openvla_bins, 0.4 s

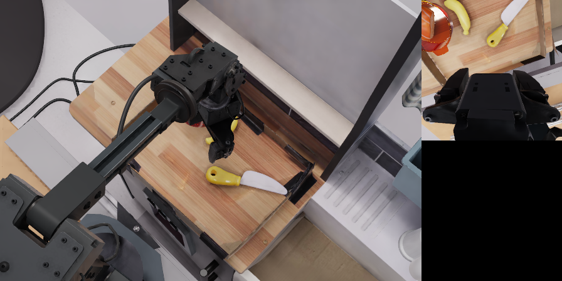R -5 -7 770, -7 48 88, 45 80 -40, 56. Camera 869, 0 -35 -94

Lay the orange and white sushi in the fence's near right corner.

123 109 154 136 138 138 180
